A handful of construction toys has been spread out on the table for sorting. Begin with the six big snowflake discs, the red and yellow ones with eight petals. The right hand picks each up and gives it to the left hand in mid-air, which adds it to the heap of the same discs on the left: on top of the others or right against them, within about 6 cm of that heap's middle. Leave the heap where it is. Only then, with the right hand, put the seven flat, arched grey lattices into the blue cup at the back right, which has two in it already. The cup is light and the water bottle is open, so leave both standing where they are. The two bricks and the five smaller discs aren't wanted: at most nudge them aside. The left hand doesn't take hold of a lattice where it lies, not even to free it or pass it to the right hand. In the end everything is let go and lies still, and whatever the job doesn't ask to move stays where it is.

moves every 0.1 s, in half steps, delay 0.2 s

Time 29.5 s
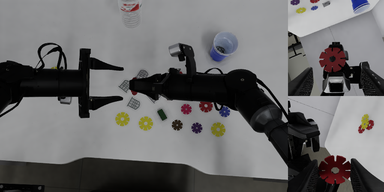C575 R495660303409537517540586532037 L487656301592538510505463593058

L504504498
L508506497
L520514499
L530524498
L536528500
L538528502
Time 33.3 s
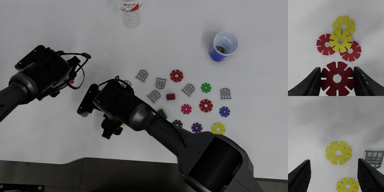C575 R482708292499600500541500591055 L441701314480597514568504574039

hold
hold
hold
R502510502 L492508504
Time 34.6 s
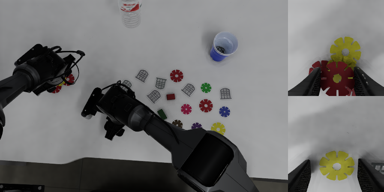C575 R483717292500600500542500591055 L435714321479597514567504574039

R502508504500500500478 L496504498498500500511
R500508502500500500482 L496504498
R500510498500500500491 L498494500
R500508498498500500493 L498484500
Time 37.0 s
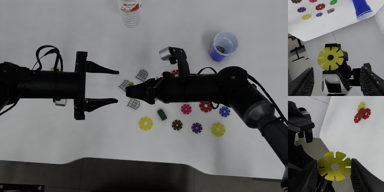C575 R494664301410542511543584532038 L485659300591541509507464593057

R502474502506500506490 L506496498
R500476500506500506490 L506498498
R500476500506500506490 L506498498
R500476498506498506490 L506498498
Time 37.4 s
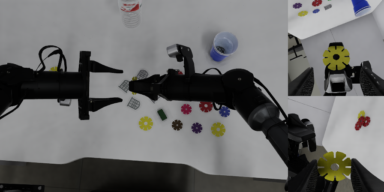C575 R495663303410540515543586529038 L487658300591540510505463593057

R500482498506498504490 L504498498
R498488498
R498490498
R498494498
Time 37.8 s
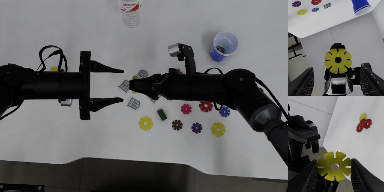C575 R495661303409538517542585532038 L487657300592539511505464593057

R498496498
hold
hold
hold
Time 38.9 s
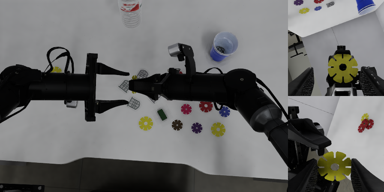C575 R495660303409537516541585532039 L491660300592539508506465594057

L519500515
L511498511504498500477
L507494512504498500477
L504496508504500500488
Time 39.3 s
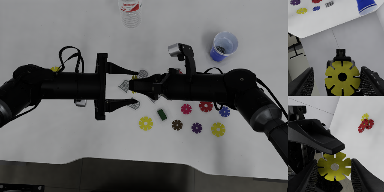C575 R495660303409537516541585532039 L495661301592539509506465593052

L504498502504502502494
R500500502500502500518 L502498502504502502494
R502500502500502500518 L502498502502500500494
R514498497498500498511 L488494499502500502504
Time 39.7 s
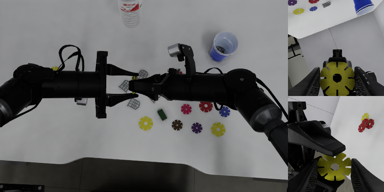C575 R495660303409537516541585533041 L496661302592538510505464593041

R525498490498496496500 L472488500
R518528463497480480500 L449520487497508520500
R506560435494462464500 L428552472494516536500
R495594418496446444500 L416596467492524559500
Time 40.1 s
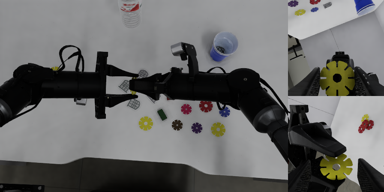C575 R497659303409538516541585533055 L494661301591540509507463593041

R490616412496438434500 L410620470491528575500
R501628422501438426500 L395628489495526584500
R514628435507442421500 L382632501500524590500
R526618460517446419500 L369616524510522592500
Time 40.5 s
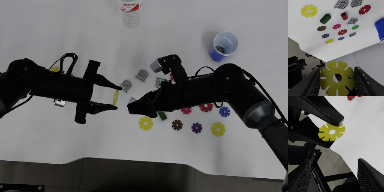C575 R495671291422562492552571547055 L482676297574567496530473591041

R535610478523448420500 L363602545516520591500
R536598506533452422500 L358578573526520589500
R536588524539454423500 L357560591534520586500
R524588539542460435500 L374534602539520578500
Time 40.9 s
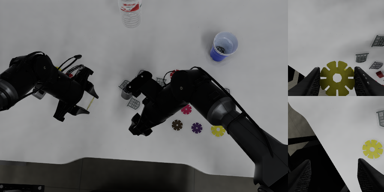C575 R497688284459589481556541572055 L462695299531594489554492584041

R517592545541466445500 L390516605540518568500
R512582533528480466500 L423502585533514548500
R507568522517490483500 L450496565526510532500
R505542512508498494500 L474494540515506517500
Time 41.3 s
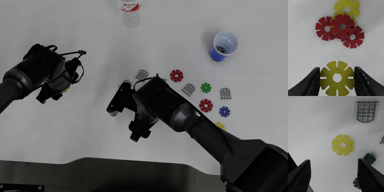C575 R500701288495600495545507589055 L443702313489599506565503576041

R506528506 L489494523510502507500
R508518503 L495494514506500502500
R508516501 L497496510
R508516501 L497496508
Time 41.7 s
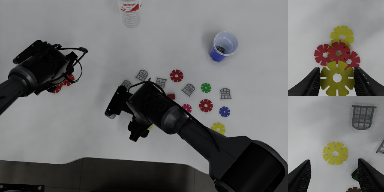C575 R499706290498600499542501591055 L439702318479597513568505573041

R508516501 L497496508
R508514501 L497496508
R506508500 L496498506
R502504500 L498498504
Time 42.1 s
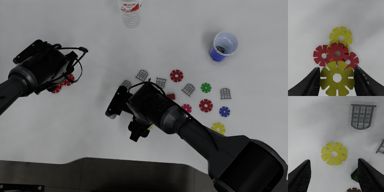C575 R500707290500600500543500590055 L439702319479597514568504573041

hold
hold
hold
hold
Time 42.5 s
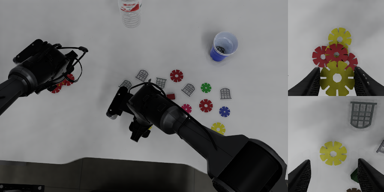C575 R500708290500600500543500590055 L439702319479597515568504573041

R500510500 L492512503
R500518498 L486526507
R502536498 L479554509
R502550496500502500500 L470578508496500502500
R502544498 L478572501
R500532498 L486556497
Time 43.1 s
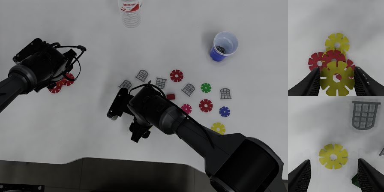C575 R500712290500600500543500590055 L437706322480597516568502573041

R500520500 L494532492496500500517
R500514500 L497518490496500500517
R500508500500500500494 L497510490496500500511
R500508500500500500494 L497508488
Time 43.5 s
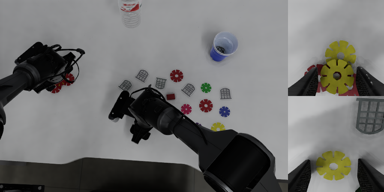C575 R501717289500600500544500590055 L435714323479597515568503574051

R500508500500500500478 L497500490
R500508498500500500481 L499494490
R500510496498500500491 L505474482494496494500
R502510496498500500492 L514456473491492489500
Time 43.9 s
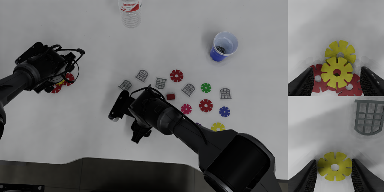C575 R501717290500600501544499590040 L435714323479597516568503573057

R502494496498500500492 L535448446482484473500
R502480498500500500492 L553450424475478459500
R500444496498502500490 L573452413471476448500
R500408494496502502490 L584454406468476442500
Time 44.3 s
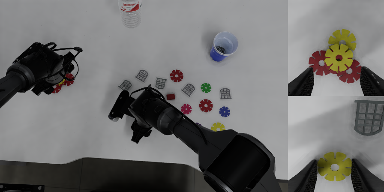C575 R500717290500600501544499590040 L438708319487599510564500577057

R492380476481514519490 L595448412470478436500
R483368461468524538490 L601438421474480434500
R473384458459532555490 L602426435480482431500
R466402462456536565490 L603416445484484431500
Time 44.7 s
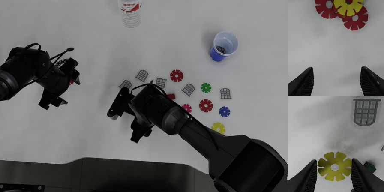C575 R500706288496600496547506588040 L451700307518598496551493586057

R460410476462540571490 L598404460489486429500
R457406491467542572490 L594396468493486428500
R459392517477546574490 L585386479500486430500
R464380536485550575490 L577380487502486430500
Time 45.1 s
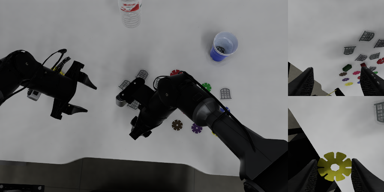C575 R496693283461589479558542569040 L466687300554584494537483591057

R478372560493554575490 L568376496506486432500
R491368575499556572490 L562376500508486433500
R505376582504554564490 L558398502509488445500
R515384579508550558490 L554418505509490455500
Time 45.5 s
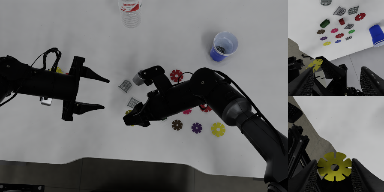C575 R492678289425565488555571545040 L478669299580560502519471594057

R518408559509536542490 L544452503506494472500
R517428543510526529490 L538478498503498484500
R509450521509512517490 L524490496501500492500
R503462510509504511490 L514496495
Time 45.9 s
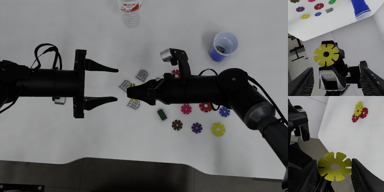C575 R495665301411543511545584530040 L485658301591541510506464593057

R500468502508500507490 L508498496
R500470500508498507490 L508498496
R500470500508498507490 L508500496
R500470498508498505490 L508500496
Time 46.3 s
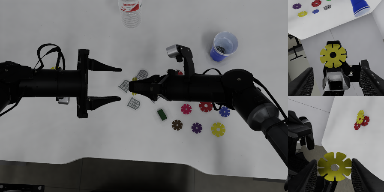C575 R495663303410540515543585529040 L486657301591540510506463593057

R498474496506498506490 L506500496
R498482496 L504500498
R498490498
R498496498
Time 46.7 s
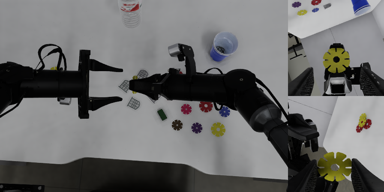C575 R495661303409538517542585532040 L487657301592539510505463593057

R500498500
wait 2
L504500500
L508502499
L520506503
L531508508
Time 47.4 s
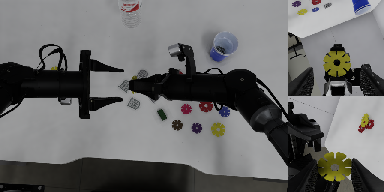C575 R495660303409537516540586532040 L487657300592539509506464593057

L537510512
L537508514504496500500
L529504514506496500500
L521500513
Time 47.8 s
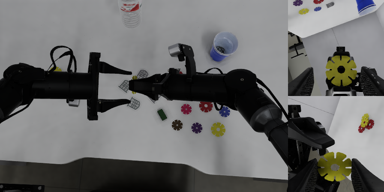C575 R495660303409537516540586532040 L492660300592539508507465593057

L511496511504498500477
L507494510504500498477
L504492508504500498488
L502496502502502500494
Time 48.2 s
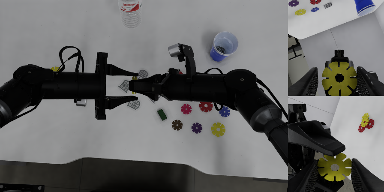C575 R495660303408537516540586533040 L495661301592539510505464593044

R500498502498502500517 L502496502502502500494
R500498500498502500517 L502494502502500500494
R512496497498500498511 L488490499500500500504
R524494494 L474486496
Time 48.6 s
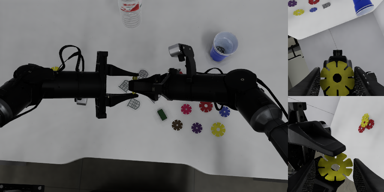C575 R495660303408537516540586533049 L496661302592539511505463593040

R527522490503484480500 L449518485497510518500
R527550484506468464500 L430552472494518536500
R527588490506454443500 L418598467492526561500
R532618496506450432500 L410624470493528577500
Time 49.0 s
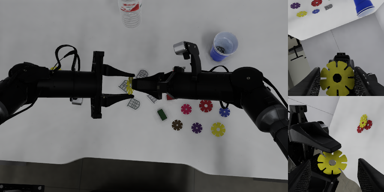C575 R498659303410540514543583535055 L492663301590543507509465593040

R543632513509450423500 L395632489497526586500
R554634525513452419500 L384634503502524590500
R567624542517456417500 L372618528512522591500
R578616557519460415500 L363602549518522591500
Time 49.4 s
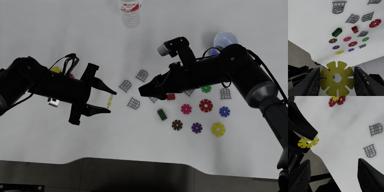C575 R503674305428569497557562554055 L477681296565575491537478590040

R585604579525466414500 L358578573528520590500
R590594592527470414500 L357560591534520588500
R580592585523476426500 L374534604539520578500
R567594574516482437500 L393516609540520568500
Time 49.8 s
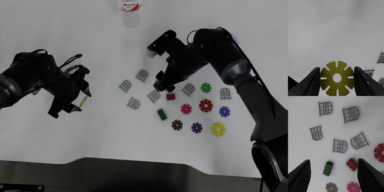C575 R514691316467594495563525573055 L456698302519598491557496582040

R541582542505490460500 L425502589535516548500
R521568519501494478500 L452496567528512532500
R508540503497496490500 L477494542517508517500
R500522502 L492494525510504507500
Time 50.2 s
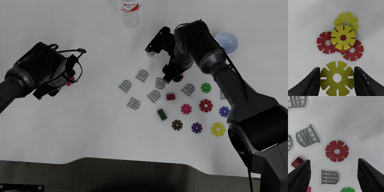C575 R524705326497600501559501581055 L440702315483598509566505575040

R500512502 L499496516506502502500
R500510502 L501496512
R500512500 L501496510
R500512500 L499496510
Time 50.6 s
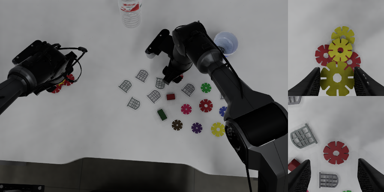C575 R524707326499600500559501581055 L438702318479597513567505574040

R500510500 L499496508
R500506502 L500498506
L500498504
hold
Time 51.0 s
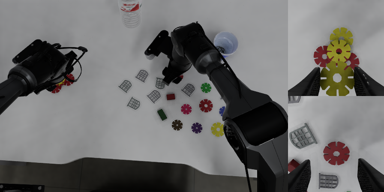C575 R524708326500600499558500581055 L438702319479597514568504574040

hold
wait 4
R502510498 L492512504
R504520498 L487524509
R508540496498502500500 L479552511
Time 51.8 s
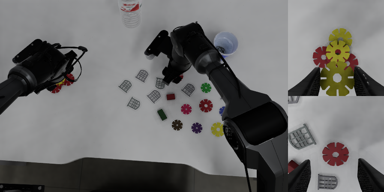C575 R524708327500600500558500582055 L439702319479597515568504574040

R511558491 L469576510
R511552491 L474572502
R507540492 L484556495
R506526494 L490532493496500502518
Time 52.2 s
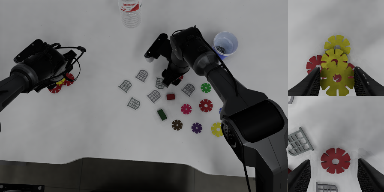C575 R524714326500600500558500582055 L436709322480597516568502573040

R506518496 L494518492496500502518
R506514496498502498493 L493512490494500502510
R506514496498502498493 L493510490
R506514494498500498478 L496500492
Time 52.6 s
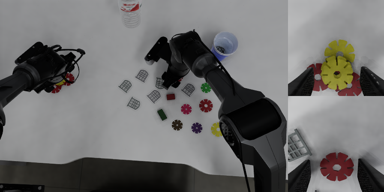C575 R524717326500600500558500581054 L435713323479597516568502573057

R506514494496500498481 L496490494
R508516494496500498491 L507470480493494490500
R508516494496502498493 L518452463487486483500
R506498494498500500493 L544444435478478463500
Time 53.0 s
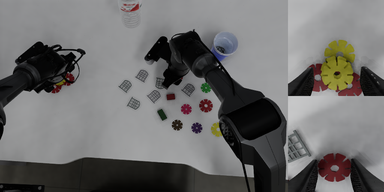C575 R524717326500600501558499581038 L435713323480597516568503573057

R506482496500500500493 L562448410469474450500
R499438492500502506490 L584448402466474438500
R491396489503504510490 L598448402466474432500
R459370458494510534490 L607438413471478428500
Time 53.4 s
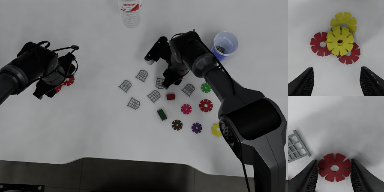C575 R524717326500600501558499581038 L443704314498600505560497580057

R429364426485514555490 L611426425475480425500
R404378404477520576490 L609410443483482425500
R393392395471524584490 L605398455487482423500
R394388409472532590490 L596386468493484422500
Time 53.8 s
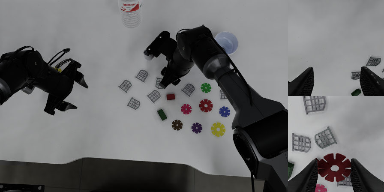C575 R518700320482598498562513577038 L459694302536593494545488588057

R399378426476536590490 L591376478497484422500
R415364455484544589490 L579368489503484424500
R430354474487550587490 L570364498507482425500
R456360495491552579490 L562384504510484435500
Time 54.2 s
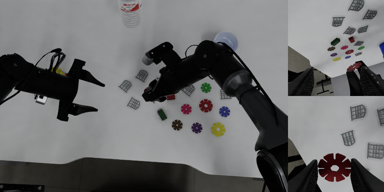C575 R502685304439578489560555558038 L473676299571570498528475593057

R474368506492552571490 L559402508511486445500
R491396513497540552504 L548442505506492466500
R499420514500530538500 L540472499503498480500
R503446510503518522490 L526490496501500492500
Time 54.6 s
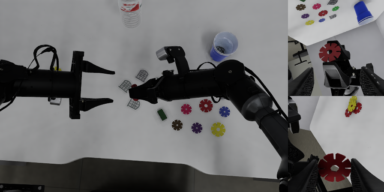C575 R495668302413548506547581536038 L483659301589544509508465593057

R502462506505508512490 L514498497
R502470502506502508490 L508500499
R502472500508502505504 L506500500
R502472500508500505500 L506500498
